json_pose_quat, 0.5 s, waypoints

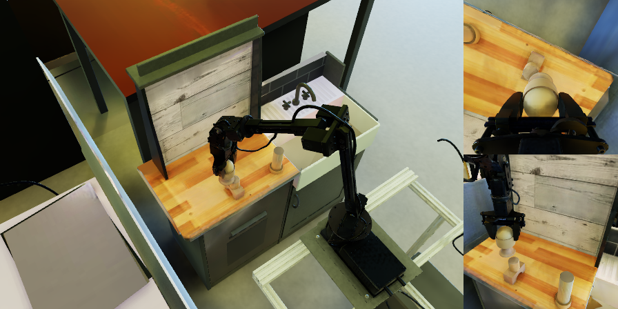R 299 155 131, -1 -1 -100, -44 90 0, 49. Camera -216 458 990, 50 -32 -80, -53 -85 0
{"arm": {"position": [0.299, 0.155, 0.131], "rotation": [0.006, 0.228, -0.974, 0.001], "gripper": 0.049}}

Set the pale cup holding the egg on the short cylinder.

{"arm": {"position": [0.293, 0.136, 0.129], "rotation": [0.003, 0.225, -0.974, -0.003], "gripper": 0.038}}
